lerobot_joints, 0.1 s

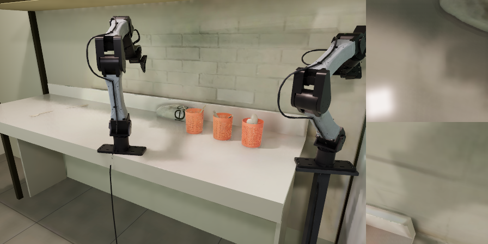R joints -42 40 66 -66 -35 -25, 192 -447 306, 85 -1 -53, -2 -100 -1, 98. L joints 9 78 98 -82 6 7, 286 429 301, 48 -3 -88, 1 -100 4, 98. Camera -943 -29 478, 93 16 -33, 17 -99 -1
{"right_j1.pos": -42.5, "right_j2.pos": 39.6, "right_j3.pos": 65.6, "right_j4.pos": -66.1, "right_j5.pos": -34.5, "right_j6.pos": -25.1, "right_grip.pos": 100, "left_j1.pos": 9.4, "left_j2.pos": 78.0, "left_j3.pos": 98.3, "left_j4.pos": -82.1, "left_j5.pos": 6.1, "left_j6.pos": 6.7, "left_grip.pos": 100}

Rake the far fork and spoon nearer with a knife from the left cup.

{"right_j1.pos": -42.5, "right_j2.pos": 39.6, "right_j3.pos": 65.6, "right_j4.pos": -66.1, "right_j5.pos": -34.5, "right_j6.pos": -25.1, "right_grip.pos": 100, "left_j1.pos": -1.0, "left_j2.pos": 79.7, "left_j3.pos": 96.7, "left_j4.pos": -80.3, "left_j5.pos": 4.9, "left_j6.pos": -7.3, "left_grip.pos": 100}
